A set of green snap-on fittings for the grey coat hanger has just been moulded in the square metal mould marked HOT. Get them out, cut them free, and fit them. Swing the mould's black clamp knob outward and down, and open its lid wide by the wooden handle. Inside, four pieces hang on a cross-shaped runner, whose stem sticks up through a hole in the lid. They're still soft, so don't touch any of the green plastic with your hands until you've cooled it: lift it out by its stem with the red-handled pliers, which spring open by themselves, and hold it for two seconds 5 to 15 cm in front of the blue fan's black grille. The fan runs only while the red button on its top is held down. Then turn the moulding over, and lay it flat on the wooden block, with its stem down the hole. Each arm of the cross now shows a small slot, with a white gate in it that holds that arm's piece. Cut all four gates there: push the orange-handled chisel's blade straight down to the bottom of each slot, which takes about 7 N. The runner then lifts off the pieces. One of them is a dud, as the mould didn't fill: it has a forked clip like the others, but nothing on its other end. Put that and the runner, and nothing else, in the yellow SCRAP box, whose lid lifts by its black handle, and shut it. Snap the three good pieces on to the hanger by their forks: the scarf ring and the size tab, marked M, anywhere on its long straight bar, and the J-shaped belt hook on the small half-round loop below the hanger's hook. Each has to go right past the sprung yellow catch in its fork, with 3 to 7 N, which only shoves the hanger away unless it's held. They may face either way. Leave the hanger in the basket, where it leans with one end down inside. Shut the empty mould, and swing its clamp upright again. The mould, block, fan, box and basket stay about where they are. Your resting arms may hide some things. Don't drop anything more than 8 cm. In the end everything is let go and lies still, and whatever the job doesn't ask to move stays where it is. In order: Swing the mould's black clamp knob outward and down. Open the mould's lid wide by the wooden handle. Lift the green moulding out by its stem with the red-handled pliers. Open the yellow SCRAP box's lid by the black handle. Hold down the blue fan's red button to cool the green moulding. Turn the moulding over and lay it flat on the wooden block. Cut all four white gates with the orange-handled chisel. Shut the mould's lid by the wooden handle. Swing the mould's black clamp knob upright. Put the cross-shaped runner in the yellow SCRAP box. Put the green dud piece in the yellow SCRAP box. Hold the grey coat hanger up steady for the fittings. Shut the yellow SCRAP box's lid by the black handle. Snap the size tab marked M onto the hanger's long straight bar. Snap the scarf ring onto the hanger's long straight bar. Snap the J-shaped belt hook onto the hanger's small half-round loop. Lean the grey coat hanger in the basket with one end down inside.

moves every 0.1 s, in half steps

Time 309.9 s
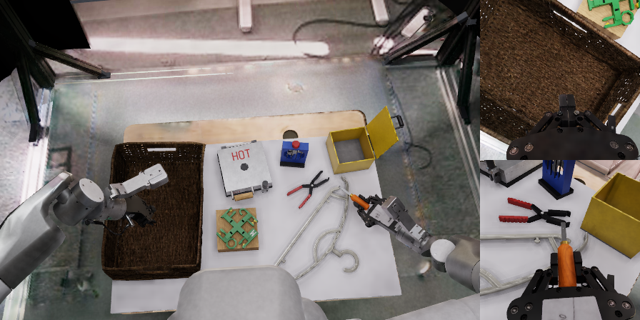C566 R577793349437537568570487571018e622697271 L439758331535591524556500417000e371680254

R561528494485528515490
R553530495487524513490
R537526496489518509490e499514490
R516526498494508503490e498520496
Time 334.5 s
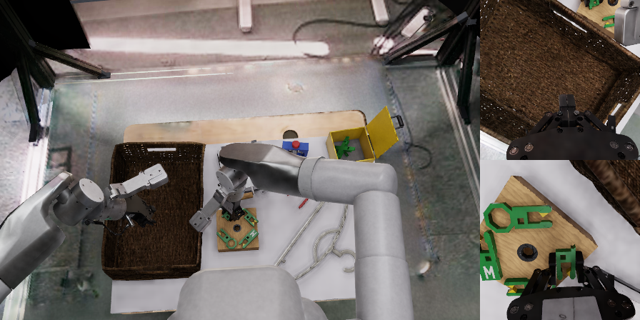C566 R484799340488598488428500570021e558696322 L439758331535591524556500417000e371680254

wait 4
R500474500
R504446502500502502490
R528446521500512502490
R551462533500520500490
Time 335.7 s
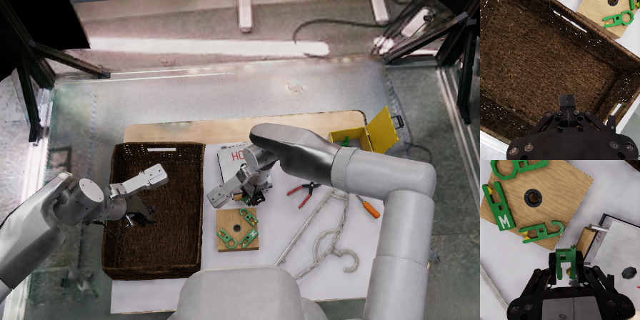C566 R498788348484598489444500583021e572690320 L439758331535591524556500417000e371680254

R540484526500516500490
R540486524500516500490
R551484529500520502490
R565480538500524502490
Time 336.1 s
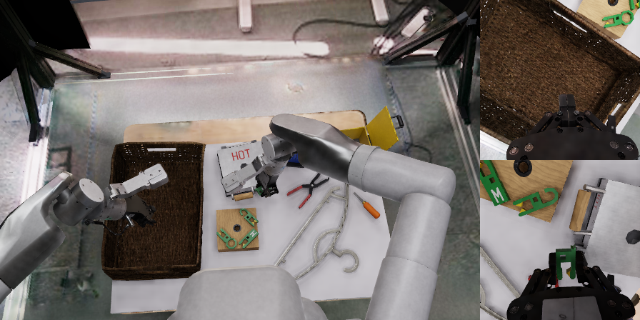C566 R507785354483598492455500589021e579688318 L439758331535591524556500417000e371680254

R544484526500516500490
R542486526500516500490
R553486533500522502490
R568486541502526500490
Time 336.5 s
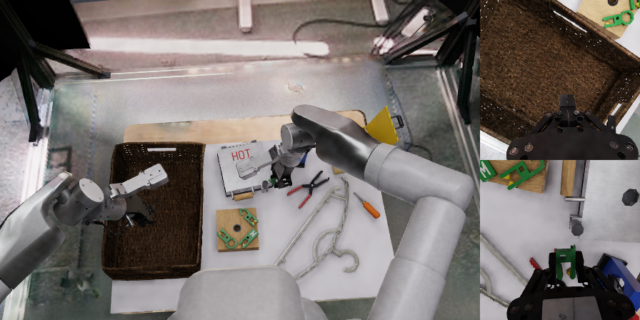C566 R519782360481598494469500595021e586687315 L439758331535591524556500417000e371680254

R543490528502516500490
R541490528500516502490
R553490533500522502490
R568490541500528500490
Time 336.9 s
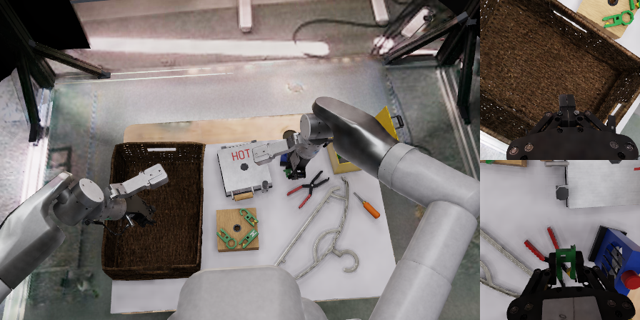C566 R527780365480598496480500598021e590686313 L439758331535591524556500417000e371680254

R544492526500518500490
R543494528500516500490
R555496533500522502490
R568498541500526502490
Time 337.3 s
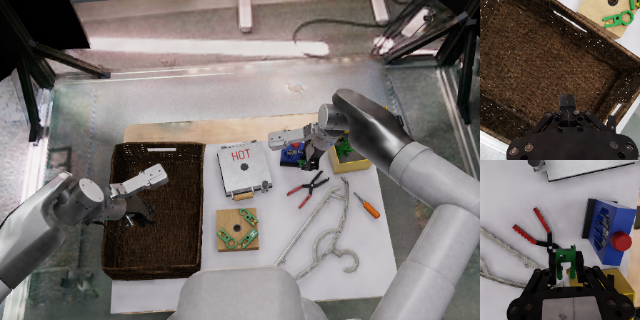C566 R539779372480598500497500600021e594686310 L439758331535591524556500417000e371680254

R546500525500518500490
R544502524500516500490
R553502531500522502490
R569504539500526500490
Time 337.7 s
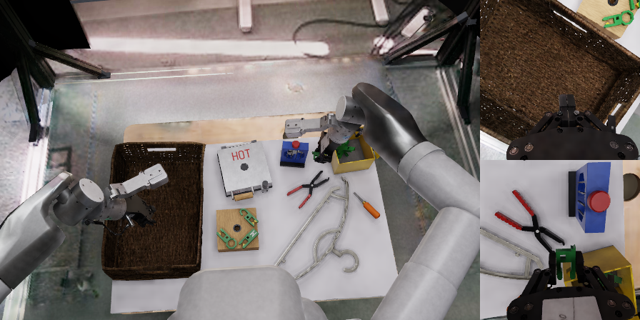C566 R547779377479598502508500600021e595687309 L439758331535591524556500417000e371680254

R546504525500518500490
R544504522500518500490
R555504532498522502490
R569504539500526502490
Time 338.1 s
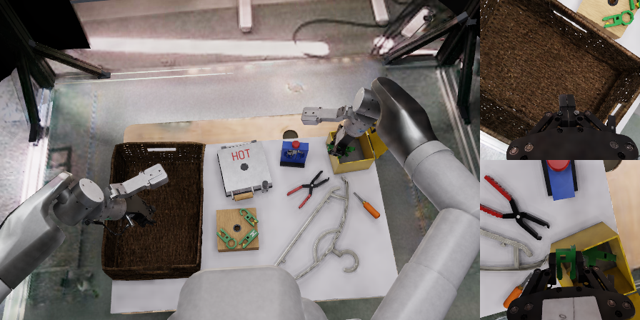C566 R560780384480598505525500597021e595689309 L439758331535591524556500417000e371680254

R544504524500516500490
R540514522500516500490
R545522529500518502490
R550522527500518500490
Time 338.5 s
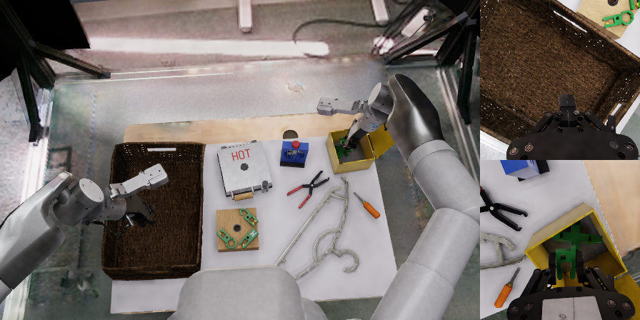C566 R568782389480598508535500594021e594691310 L439758331535591524556500417000e371680254

R527530515498512500490
R507536507
R500536500
R500522500
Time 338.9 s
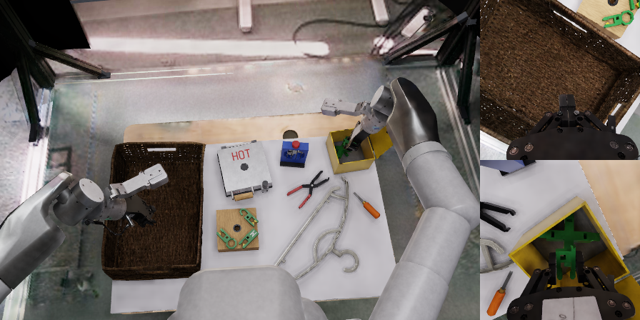C566 R572788391480598508540501592021e591695312 L439758331535591524556500417000e371680254

R500518500
R500516502
R500518500
R498516500
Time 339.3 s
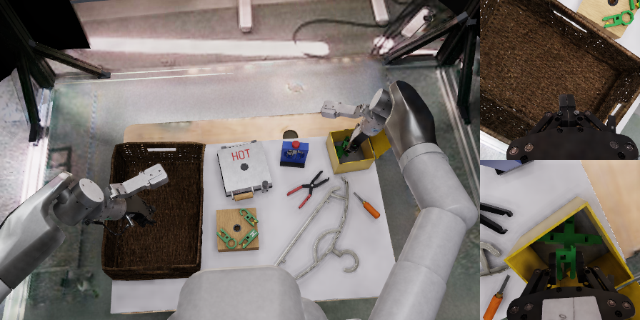C566 R572792391481598508540501592021e589697312 L439758331535591524556500417000e371680254

R498516500
R498516500
R496518498
R493516493
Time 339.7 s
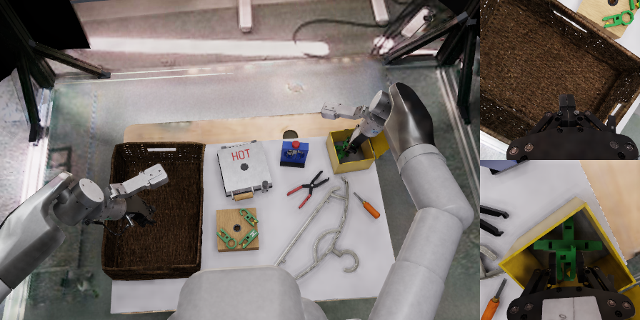C566 R572794391480598508540500592021e589699312 L439758331535591524556500417000e371680254

R494508495
hold
hold
R500502500500500500514 L528508497500498500540
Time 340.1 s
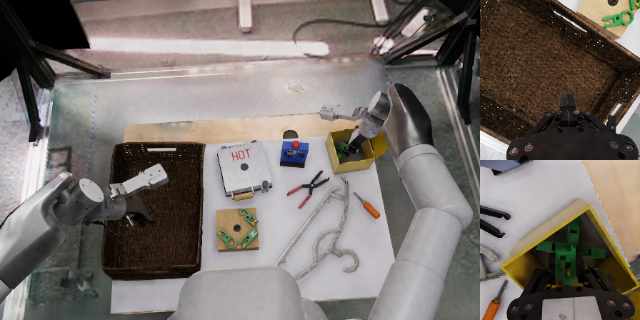C566 R572794391480598508540501592022e588699312 L439758332535590524557500418004e371680254

R500502500500500500510 L557518493500496500540
R500500500500500500508 L572524487500498500540
L547518489500500500534
L547518489500500500521
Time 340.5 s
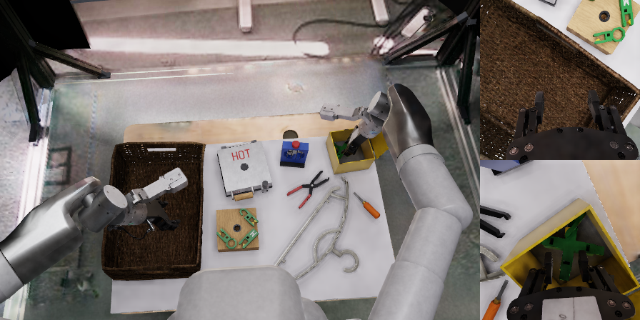C566 R572794391480598508540501592030e588699312 L449761330535590525559500419051e372679261

L561520492500496500510
L574524485498498500500
L549516489
R500482500 L549516489500500498500
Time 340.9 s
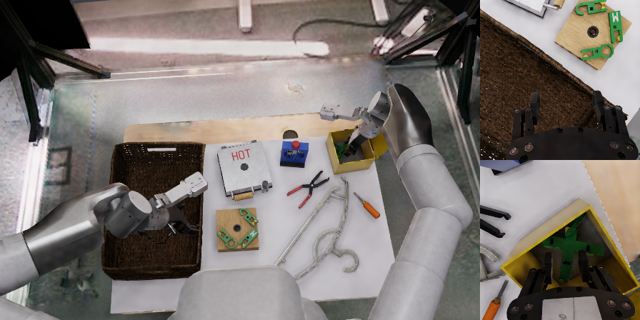C566 R572794391480598508540501592030e589698312 L461765329534590527562500422061e376680272

R500462500 L561520492500496498500
R504450502 L574526485498498500500
R504466502 L551516489
R508462501502504502500 L549516489500500500500e526524541
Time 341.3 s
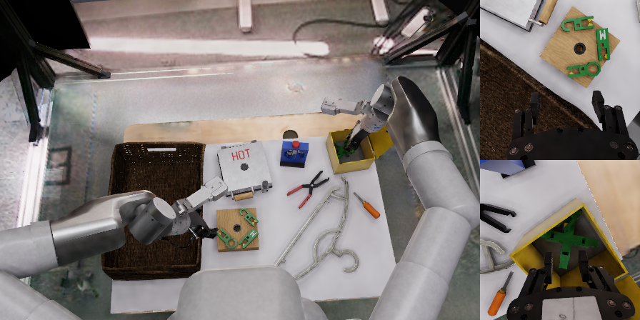C566 R572787391480598508541501591030e591694311 L472769328533590528564501423061e382682282

R512450499500508504500 L561520492500496498500e535532552
R516436504499512506500 L576524485498496498500
R508456505501508506500 L549516491
R514458503501512508500 L551516491500500500500
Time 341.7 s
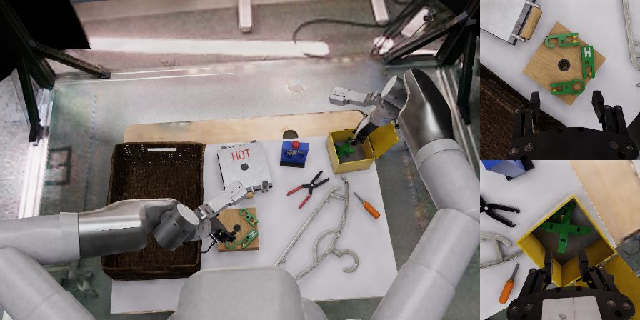C566 R574777391477597509547503588030e595690309 L483772326532590529567500425061e390687292

R522452500499518512500 L561520494500494500500
R528440505499522514500 L574524487
R520458504499514508500 L549516491500500498500e537534528
R520460504501514508500 L549516491500498498500e538540524
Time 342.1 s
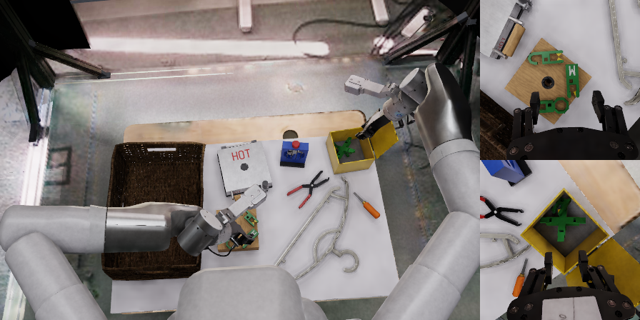C566 R578769391471595511556507583030e598688307 L494775325532590530568500427061e398691299

R522452502499518512500 L561522490500494498500
R528442503499522514500 L576524485498496498500
R520460506499514508500 L549516489
R520466504499514508500 L549516493500498500500
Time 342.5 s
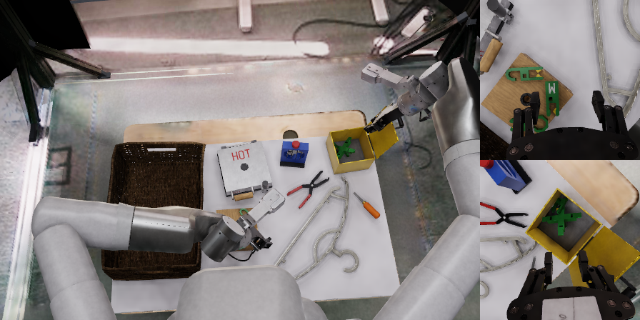C566 R581760391465593513565514575030e601685304 L506780324531590532571500430061e409698306

R522462502499520512500e511482489 L561520494500494500500
R528456503501522514500e515480485 L576524485500496498500
R528472503499514506500 L551516491e547532511
R524480502499516506500 L549516491498498500500e548532507
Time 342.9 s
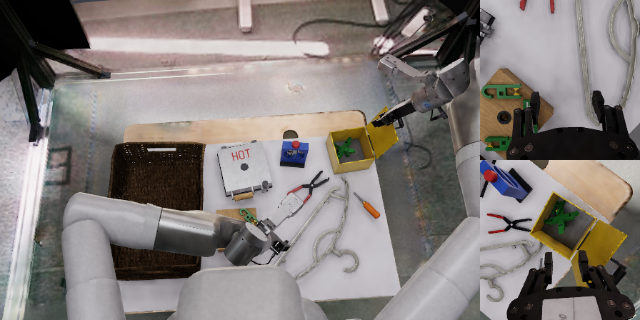C566 R585753392460590517573520566030e603682302 L517783323530589533573500432061e421704309

R522480502499520510500 L561520492498494500500
R528476501499522514500 L576522487500494498500
R520482502499514510500 L549516489
R520490502499514508500 L547516489500498500500
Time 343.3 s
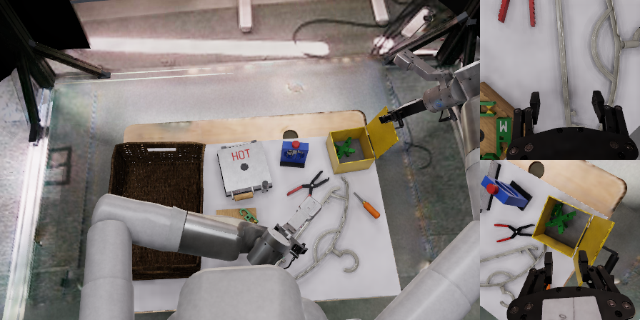C566 R589750392456587521578526557030e605683300 L528787321530589534576500434061e433710310

R522494502499518512500 L559520494500496500500
R530498501499522514500 L574524487498496498500
R522500498499516508500 L547518491
R520506498497514508500 L547518491500496500500
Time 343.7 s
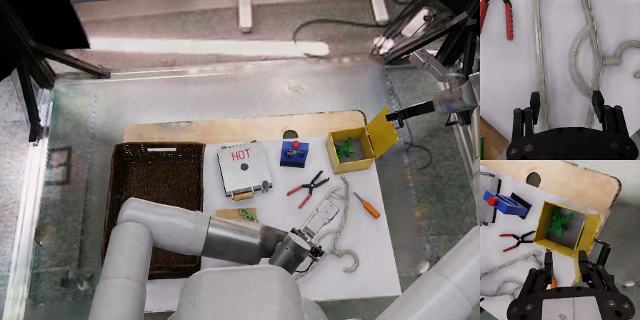C566 R593749393452584526582533546030e607684298 L539790320529589535577500437061e444715309

R520510500497518512500e505504494 L559520492500494500500
R526514501497520512500 L566520484
R524512496497514506500 L547516491500496500500e532600437
R526518499499518510500 L523512490e511578451
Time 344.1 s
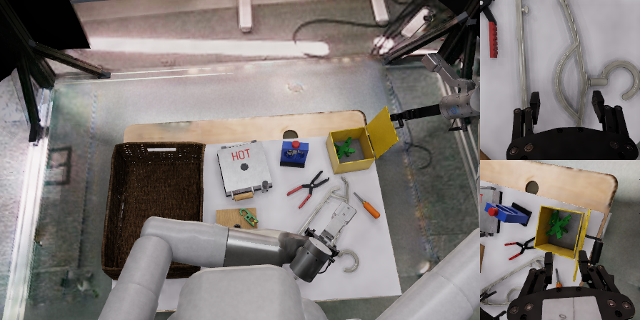C566 R597751393450581530584538537030e608685298 L549793321528588539578503438061e452724303

R526522501499522514500 L510510483492496497500
R530524497497522512500 L503502494
R518514498497512506500
R514510499497510506500
